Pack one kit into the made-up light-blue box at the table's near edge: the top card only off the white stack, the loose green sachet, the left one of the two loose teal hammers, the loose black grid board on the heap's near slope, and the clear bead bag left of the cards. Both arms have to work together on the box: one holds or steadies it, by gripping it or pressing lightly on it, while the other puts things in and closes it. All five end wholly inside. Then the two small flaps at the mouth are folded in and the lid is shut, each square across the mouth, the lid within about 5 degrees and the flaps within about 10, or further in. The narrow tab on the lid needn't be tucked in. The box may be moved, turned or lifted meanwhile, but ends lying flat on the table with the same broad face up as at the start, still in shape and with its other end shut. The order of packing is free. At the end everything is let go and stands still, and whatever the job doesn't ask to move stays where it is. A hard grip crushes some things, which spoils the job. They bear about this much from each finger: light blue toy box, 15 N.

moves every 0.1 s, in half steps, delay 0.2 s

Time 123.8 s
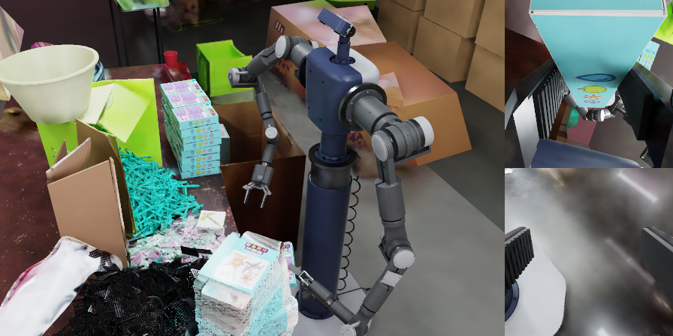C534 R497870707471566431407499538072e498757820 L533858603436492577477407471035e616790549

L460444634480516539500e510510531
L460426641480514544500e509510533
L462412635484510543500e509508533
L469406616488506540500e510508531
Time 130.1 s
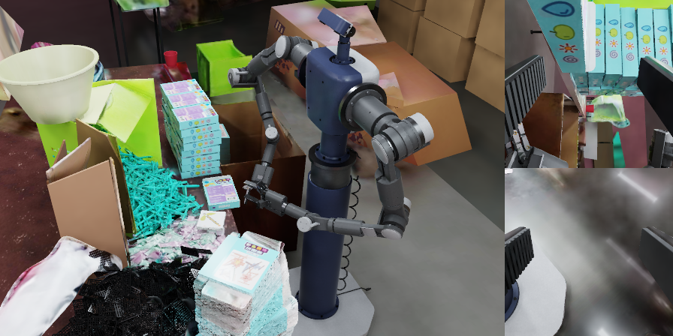C534 R497870707471566431407499538072e498757820 L488822682420500561500400500064e619795586

hold
hold
hold
hold
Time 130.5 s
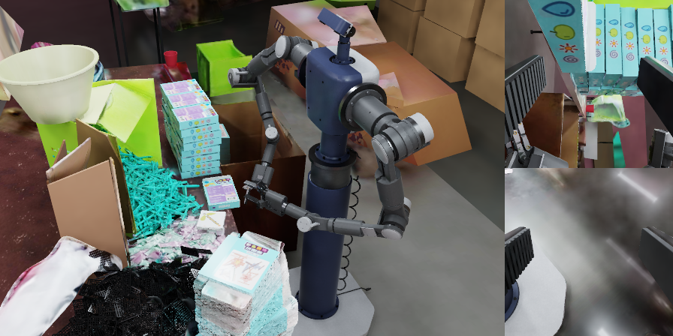C534 R497870707471566431407499538072e498757820 L488822682420500561500400500064e619795586

hold
hold
hold
hold
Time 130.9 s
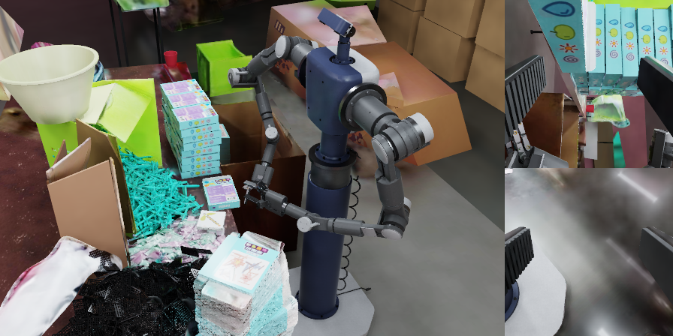C534 R497870707471566431407499538072e498757820 L488822682420500561500400500064e619795586

hold
hold
hold
hold
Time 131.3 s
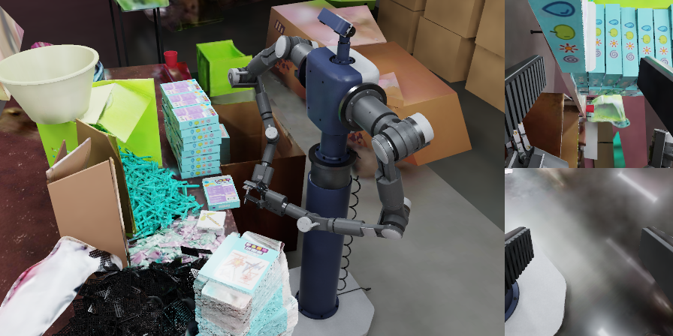C534 R497870707471566431407499538072e498757820 L488822682420500561500400500064e619795586

done
